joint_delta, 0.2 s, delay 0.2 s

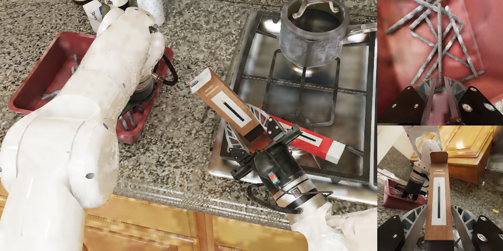R joints 9 -53 -58 -107 35 -33 -73, 534 -31 145, 78 56 26, 37 -76 53, 46. L joints -21 -94 88 -40 114 15 53, 655 192 29, 31 14 -94, 85 -49 21, 17. Camera -13 -19 839, 60 9 -79, 6 -100 -7

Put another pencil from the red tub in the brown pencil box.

R500500500500500500500486 L524503501528500505504499
